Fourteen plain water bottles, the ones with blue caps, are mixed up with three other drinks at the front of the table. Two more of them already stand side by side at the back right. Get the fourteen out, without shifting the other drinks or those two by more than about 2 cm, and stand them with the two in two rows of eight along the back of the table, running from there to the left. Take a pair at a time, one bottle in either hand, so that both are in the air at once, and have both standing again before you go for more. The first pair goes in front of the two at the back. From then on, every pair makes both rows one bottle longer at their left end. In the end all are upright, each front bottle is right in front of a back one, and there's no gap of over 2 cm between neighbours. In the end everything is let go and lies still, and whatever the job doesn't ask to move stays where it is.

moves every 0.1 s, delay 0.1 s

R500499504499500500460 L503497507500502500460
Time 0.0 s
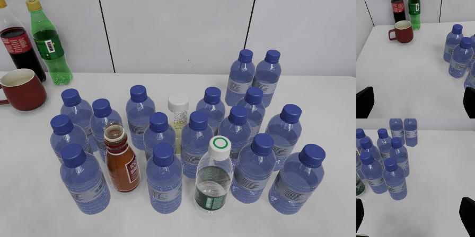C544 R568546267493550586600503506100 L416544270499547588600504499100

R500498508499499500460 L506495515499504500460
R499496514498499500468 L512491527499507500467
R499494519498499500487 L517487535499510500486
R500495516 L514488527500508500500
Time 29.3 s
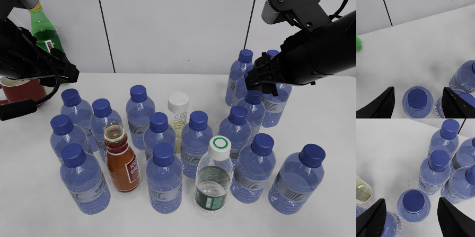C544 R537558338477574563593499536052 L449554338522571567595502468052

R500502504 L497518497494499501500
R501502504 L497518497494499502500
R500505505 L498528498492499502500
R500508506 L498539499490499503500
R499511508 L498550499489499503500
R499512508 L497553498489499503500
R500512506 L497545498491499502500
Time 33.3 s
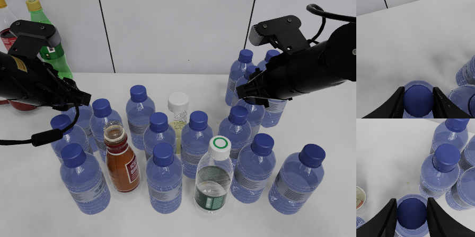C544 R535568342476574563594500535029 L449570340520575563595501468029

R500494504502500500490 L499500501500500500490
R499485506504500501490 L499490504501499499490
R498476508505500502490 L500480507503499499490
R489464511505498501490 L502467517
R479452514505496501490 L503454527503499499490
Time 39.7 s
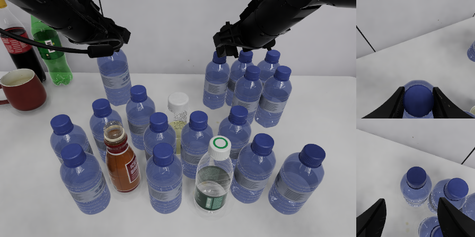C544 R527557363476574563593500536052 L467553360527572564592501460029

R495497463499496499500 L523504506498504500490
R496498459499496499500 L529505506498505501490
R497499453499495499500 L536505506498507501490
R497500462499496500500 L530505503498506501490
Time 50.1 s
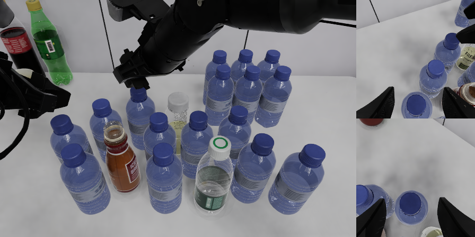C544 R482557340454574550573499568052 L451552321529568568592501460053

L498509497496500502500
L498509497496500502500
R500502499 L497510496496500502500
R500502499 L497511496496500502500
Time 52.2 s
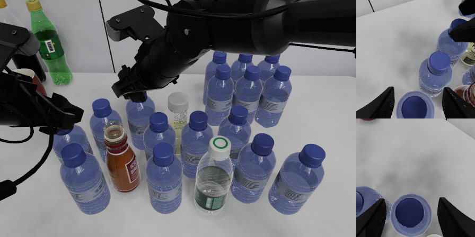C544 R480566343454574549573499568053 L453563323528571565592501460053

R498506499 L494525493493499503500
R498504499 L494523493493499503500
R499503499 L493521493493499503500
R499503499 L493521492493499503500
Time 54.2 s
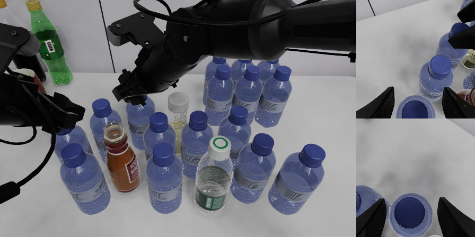C544 R480568343454574549573500568053 L453563324529568567592501460053

L497509496496500501500
L497510496496500502500
L497511496496500502500
L496511496496499501500
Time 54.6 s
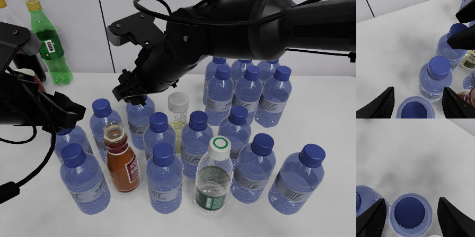C544 R480568343454574549573500568053 L453562324529568567591501459053

L496510496496499501500
L494516493493499503500
L493520491490498503500
L491523490489498504500
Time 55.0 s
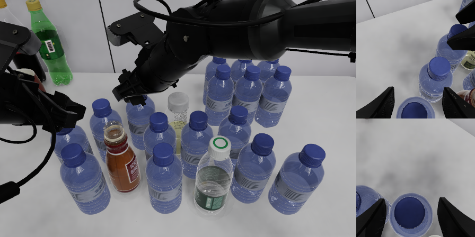C544 R480568343454574549573500568053 L453562324529568567591501459053

L491523490489498504500
L492523491490498504500
L493525491491499503500
L492526492491498503500
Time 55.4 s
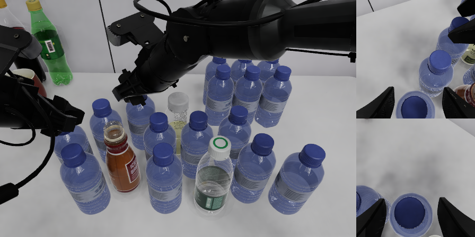C544 R480568343454574549573500568053 L453564323528571565592501460053

L492527491492499504500
L493527491492499503500
L493525491492499503500
L493522492493499503500
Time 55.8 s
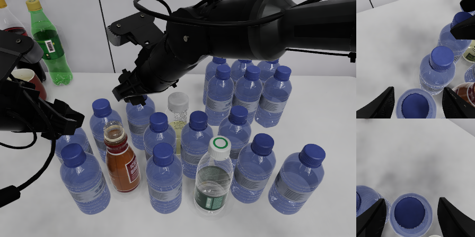C544 R480568343454574549573500568053 L452566323527572564592501460053

L494521492493499503500
L494521492493499503500
L494520492493499503500
L494521492493499503500
L494521492493499503500
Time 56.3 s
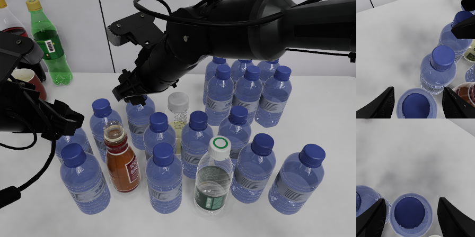C544 R480568343454574549573500568053 L452566323527572564592501460053

L494521492493499503500
L494521492492499503500
L493521492492499503500
L493521491492499503500
L494520491493499503500
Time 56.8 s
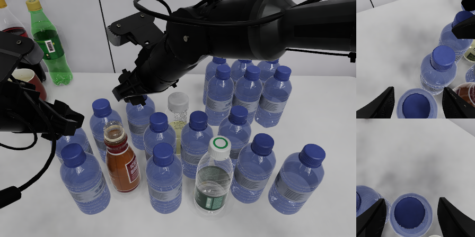C544 R480568343454574549573500568053 L452566323527572564592501460053

L494520491492499502500
L500500500500500500500
hold
L499502499
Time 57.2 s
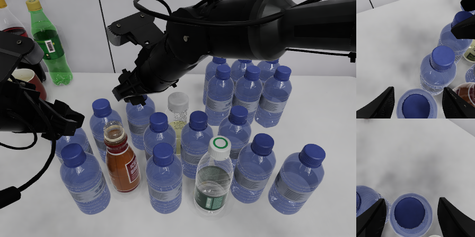C544 R480568343454574549573500568053 L452565323528571565592501460053

L498506498
L497508496496499501500
L497509496496499501500
L497509496496499501500
L497509496496499501500
L494518491492499503500
L492525488488498504500
L492525488488498504500
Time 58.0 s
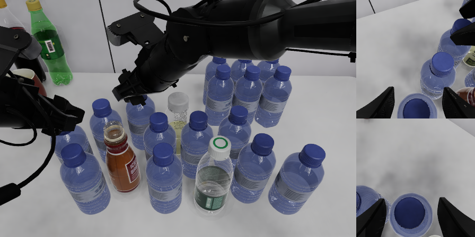C544 R480568343454574549573500568053 L452564324528570566592501460053

L492528487488498504500
L492528488490499504500
L492529489491499504500
L492529488491499504500
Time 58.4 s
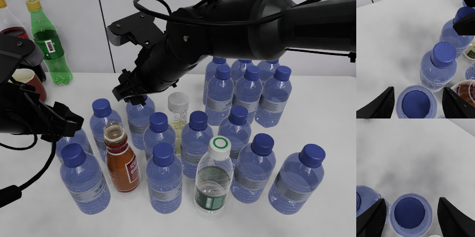C544 R480568343454574549573500568053 L452567322526574562592500461053

L494523490493499503500
L495517493495499502500
L495513496496500502500
L496510497497500502500
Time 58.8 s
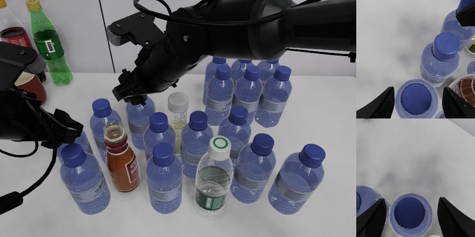C544 R480568343454574549573500568053 L451570321526575561592500461053

L496509497497500502500
L497507498497499501500
L497507498497499501500
L497508497497499501500
L497508497497499501500
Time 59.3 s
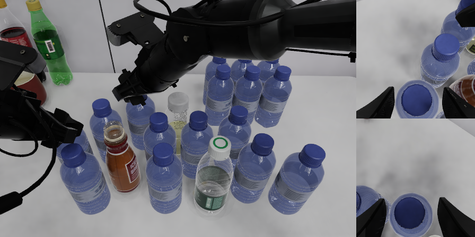C544 R480568343454574549573500568053 L451569321526575561592500461053

L496508497497499501500
L496508497497499501500
L496508497497500501500
L496508497497500501500
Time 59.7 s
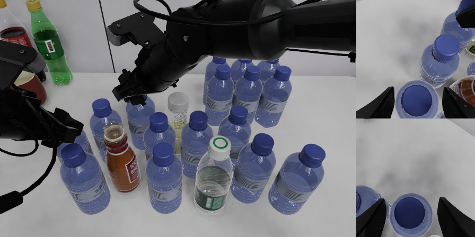C544 R480568343454574549573500568053 L451569321526575561592500461053

L497508497497500502500
L497508497497499501500
L497508497497499501500
L496509497497499501500
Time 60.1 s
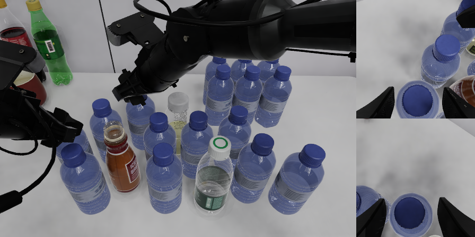C544 R480568343454574549573500568053 L451569322526574562592500461053

L496509497497499501500
L496509496497499502500
L496509496496500502500
L496509496496500502500
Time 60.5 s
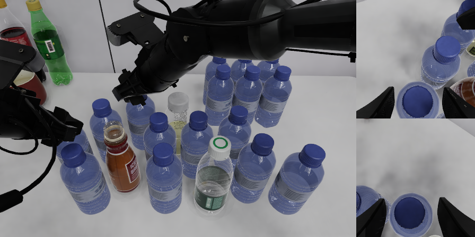C544 R480568343454574549573500568053 L451569322526574562592500462053

L497509496496500502500
L497509496496499501500
L497509496496499501500
R500500500500500500460 L496510496496499501460
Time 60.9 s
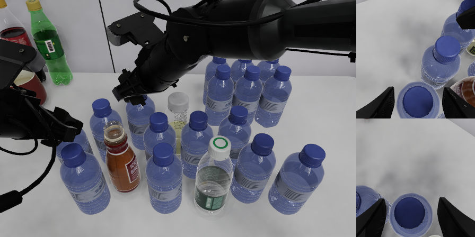C544 R480568343454574549573500568053 L451569322526574562592501461053

R500500500500500500460 L496509496496499501460
R500500500500500500472 L496509496496499502471
R500501500500500500481 L497509495496499501482
R500500500500500500482 L496509496496499501482
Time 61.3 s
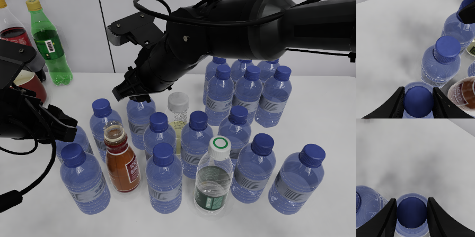C544 R480568343454574549573499568029 L451569322526574562592500461029

R500500500500500500482 L497509496496500502482
L497509496496500502490
L497509495496500502490
R499496501501500501490 L497505498498499501490
R499492502 L498500501499499500490
R498485503503500503490 L496489502
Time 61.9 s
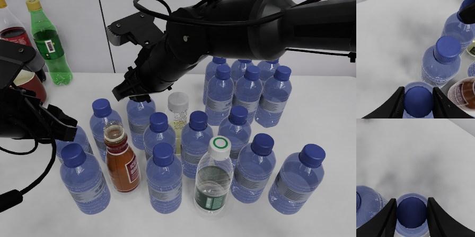C544 R480568343454574549573500568029 L451569322526574562592500462029

R497479504504500504490 L494478502499498500490
R497467508504501504490 L486466509500495500490
R497456512504502504490 L479458516501492500490
R499450521505503504490 L481462527501491499490
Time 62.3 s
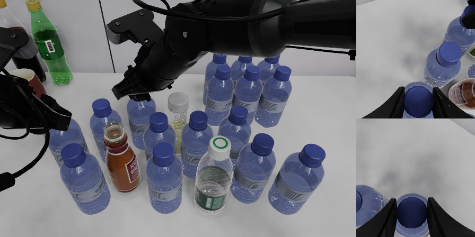C544 R480566343455575548573500568029 L449563323524575561593501464029

R502452527505504504490 L486469534501492499490
R505461528505504503490 L491479533500494500490
R512470530504505503490 L500486535500497500490
R515476532504506503490 L507489536
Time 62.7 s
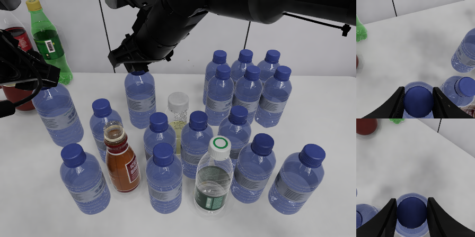C544 R480556350456574551575500566029 L445553334519574565596501471029

R518477534504507503490 L511488540501500499490
R513478525505505503490 L508492528
R515479527505506503490 L513493523501502499490
R519479532505507503490 L518493521501503499490
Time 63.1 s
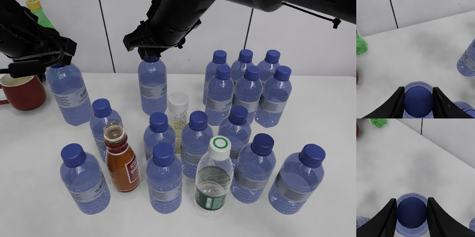C544 R486555358460575553580500561029 L447550344519573565596501472029

R521479535505507503490 L522492522501504499490
R527484537505508503490 L522491518502504499490
R530487537506508503490 L520492515502503499490
R527488532506507503490 L516493511501503499490
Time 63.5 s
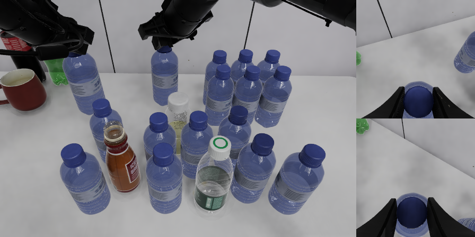C544 R493555368464575556584500554029 L454549351522572565595501468029

R527493528506507503490 L512493508
R527497525506507503490 L508492506502501499490
R521494520506505503490 L506492504
R517499517506504503490 L503496503501501500490
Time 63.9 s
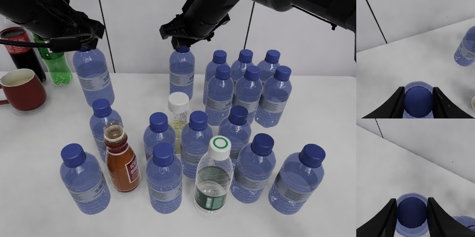C544 R502560375469575558588500548029 L457547353524572565594500466029

R513501515506503503490 L502498503
R509499513507503503490 L501499503
R505498509506502502490 L501502502499500500490
R501495507505501502490 L500503501
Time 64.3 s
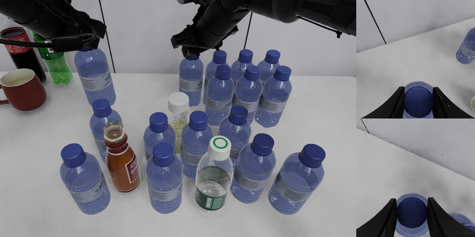C544 R507566377471576559590500544029 L458548353524572565594500466029

R500493506505500502490 L500504500499500500490
R500492506505500501490 L500504500
R500491506504500501490 L500504500499500500490
R501494505503500501490 L500505500498500501490
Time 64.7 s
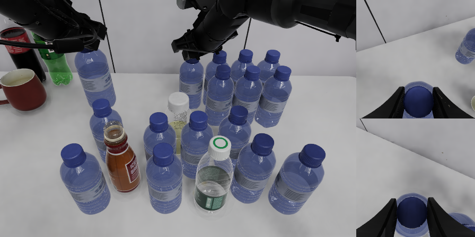C544 R507568377471575559590500544029 L458548353524572565594500466029

R501497504 L500506500
R501500503502500500490 L500507499
R501501503 L500506499498500501490
R501501503 L500505499
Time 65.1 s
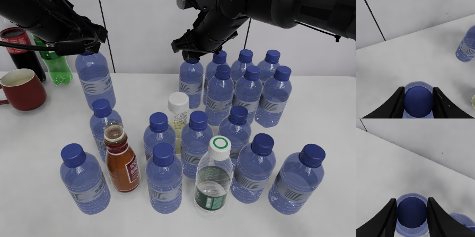C544 R507568378471575559590500544029 L458550353523573564594500465029

R501501503 L500504499
R501500503 L500503499
R501501503 L500502500
R502501503 L500502500
R501501503 L500502500
R501501503
R502501502
R502501502
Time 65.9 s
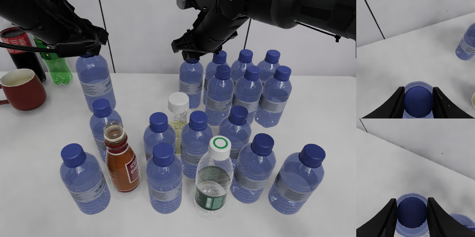C544 R507568378471575559590500544029 L458551353523574563594500466029

R501501503
R501501502
R502501502
R502501502
R501497501500500500525
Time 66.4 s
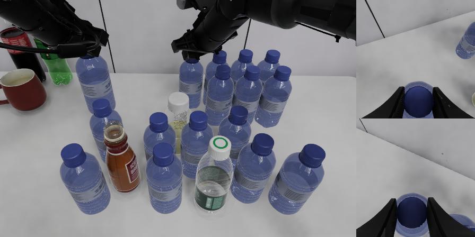C544 R507568378471575559590500544029 L458551352523575562594500466029

R500493499500500500525
R502485494500500500518
R504480489
R507476477500499500500
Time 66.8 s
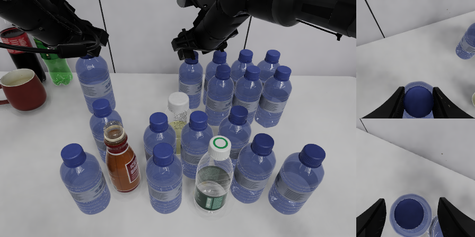C544 R507566377471575559590500544053 L458551352523575562594500466029

R509477467
R507483468
R502488466501497500500 L506501502500502500490
R499492462502496500500 L512502503
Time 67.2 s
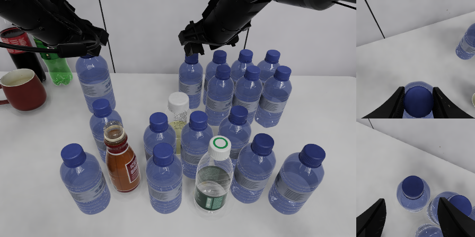C544 R511559367471576558589500545053 L458551353523575563594500465029

R499494457502495500500 L516502504500504500490
R498494467502496500500 L514502503500503499490
R499494468502496500500 L518503506500504500490
R499495464502496500500 L524504508500505500490
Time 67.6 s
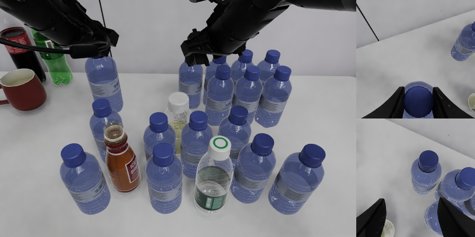C544 R511557355469576557588500548053 L462552354524575562593500463029

R500496457502495500500 L531504509500506500490
R499496467502496500500 L525504506500505500490
R499496468502495500500 L528504506500506500490
R499496466502495500500 L533505508500507500490
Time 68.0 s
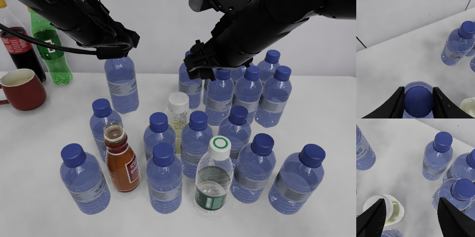C544 R511556343466576556585500552053 L471553357528575560591500458029

R499497460501494500500 L540506509501508500490
R499497469501496500500 L532505506501506499490
R499498474501496500500 L533506502500506499490
R499498476501496501500 L535506501500507499490
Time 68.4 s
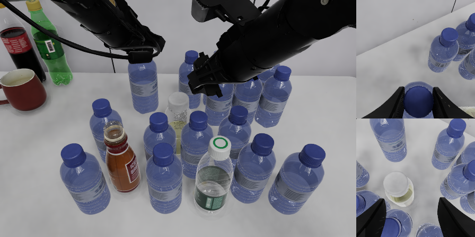C544 R511555332464576554583500556053 L482556359532575558587501451029

R499498473502495500500 L542506501500508499490
R499498479502496501500 L534504499500506499490
R499499482501497501500 L533507499500506499490
R499499485501497500500 L533509501500506499490
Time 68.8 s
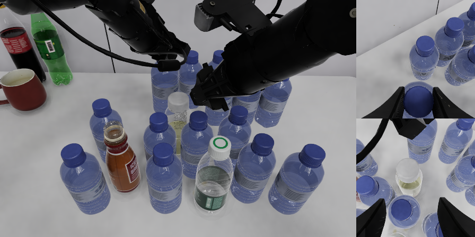C544 R512555325462576553581500559053 L494559360536575556583501445029

R498499486501497500500 L534510502500506499490
R498500490 L525507500500504499490
R499500492 L520509499500503499490
R499501493 L515509500
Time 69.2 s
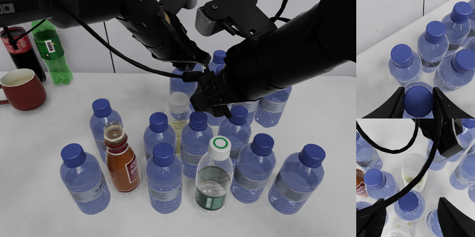C544 R511554321460576552579500561053 L504563361539575553580501440029

R499500494 L514509502500502499490
R500500495 L513508502
R500500496 L510503503
R500501496 L506501501
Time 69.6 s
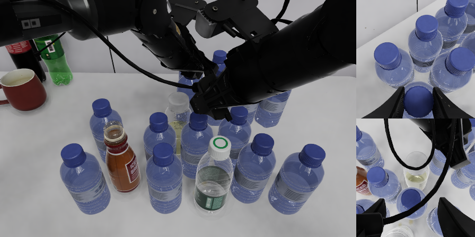C544 R511554320460575552579500561053 L508569361539576551579501438029

R500501497 L504500501
R500501497 L502503500501501499490
R500500497 L501506499
R499500497 L500510498499501501490
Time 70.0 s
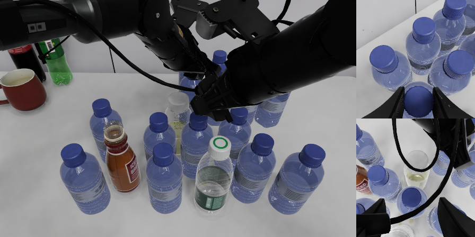C544 R511554320460576552579500561053 L509569361540575552579501438029

R499500498 L500509498
R500501498 L500509497
R500501498 L500508497
R500501498 L499508498
L500508498
L500508497
L499508497
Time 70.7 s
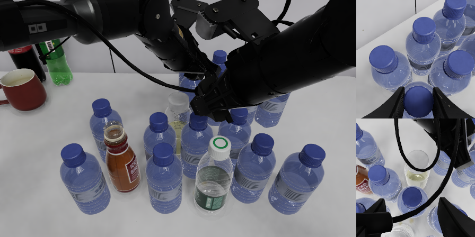C544 R511554319460576552579500561053 L509569361541575552579501438029

L500508498
L499508498
L499508497
L500509497
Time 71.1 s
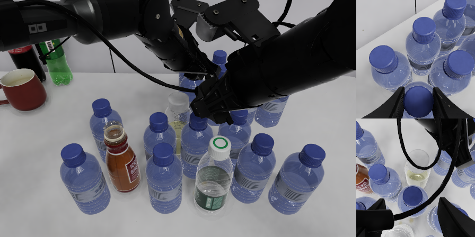C544 R511554319460575552579499561053 L509569361541575552579501438029

L500508497
L499508498
L500508498
L500501498499500500525
L500494499499499500525
R499500500 L497487494499500500518
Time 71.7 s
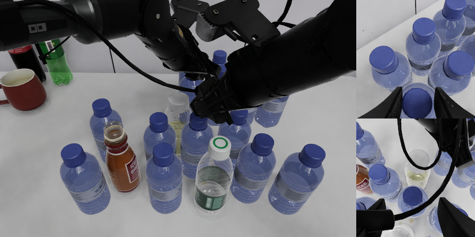C544 R511554319460575552579499561053 L509568362541574553579501438042

R499500501500499500500 L492486488
L482487478496500503500
R499501502 L475490470496500503500
R499501502 L476498472495500504500
